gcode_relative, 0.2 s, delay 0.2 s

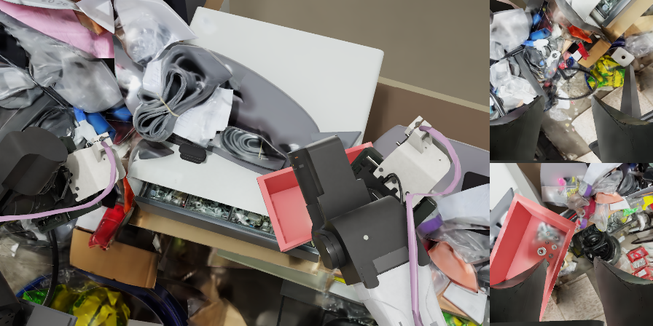R 264 -201 1427, 67 -30 -68, -46 -88 -6, 55. L 193 237 1352, 60 -14 -78, -66 -64 -39, 55. Camera -65 -126 2197, 40 13 -91, 30 -95 0

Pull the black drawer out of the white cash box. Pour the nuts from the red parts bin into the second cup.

T1 G91 G1 X-1.8 Y11.0 Z-9.8 A-1.0 B-3.5 C-4.0 S55.0
T2 G91 G1 X-3.4 Y-20.3 Z-22.2 A3.3 B-1.9 C-7.2 S55.0
